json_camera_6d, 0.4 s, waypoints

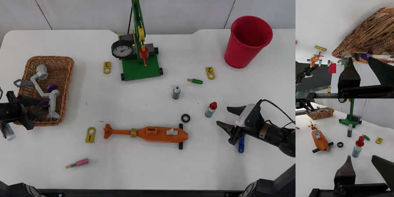R 276 65 835, -65 -28 71, 64 -71 31, 62. L -389 32 842, 56 -8 83, -63 -69 36, 48. Camera 853, -2 -43 -90
{"right": {"position": [0.276, 0.065, 0.835], "rotation": [-0.411, -0.651, -0.638, 0.638, -0.706, 0.309], "gripper": 0.062}, "left": {"position": [-0.389, 0.032, 0.842], "rotation": [-0.539, 0.724, 0.430, -0.632, -0.686, 0.362], "gripper": 0.048}}

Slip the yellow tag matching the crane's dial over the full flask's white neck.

{"right": {"position": [0.276, 0.065, 0.835], "rotation": [-0.412, -0.650, -0.638, 0.637, -0.706, 0.309], "gripper": 0.062}, "left": {"position": [-0.398, 0.019, 0.815], "rotation": [-0.720, 0.544, 0.430, -0.475, -0.839, 0.266], "gripper": 0.048}}
